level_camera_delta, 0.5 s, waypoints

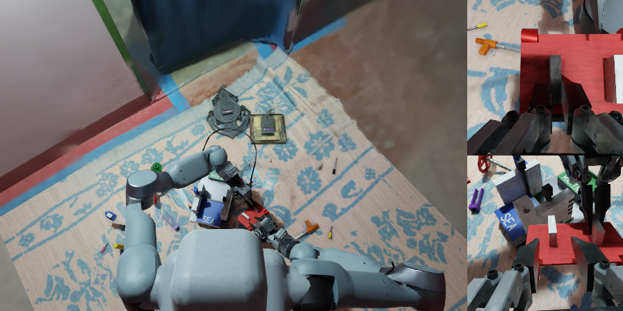R 78 1301 183, -55 66 52, 72 4 70, 32. L 88 1340 245, 56 53 -63, -72 -6 -69, 9. Camera 1555, 0 94 35, 100 0 0

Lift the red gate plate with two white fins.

R496505502499500500489 L502498500500500499491
